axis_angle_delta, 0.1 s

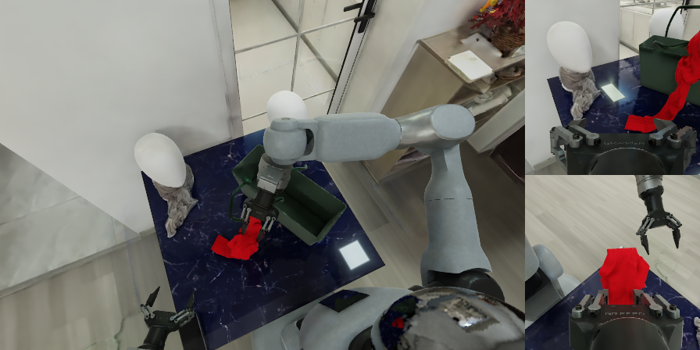R 311 121 392, -36 50 -79, 74 67 8, 35. L 303 366 252, 73 -43 -52, -51 -86 0, 102. Camera 136 164 1109, 42 -19 -89, -42 -91 0

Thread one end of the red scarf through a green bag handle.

right position: 0.7 -0.5 3.3; rotation: 0.20 0.50 -0.84 7.0; gripper: 0.0
left position: 0.4 0.3 1.3; rotation: -0.24 -0.42 -0.87 2.2
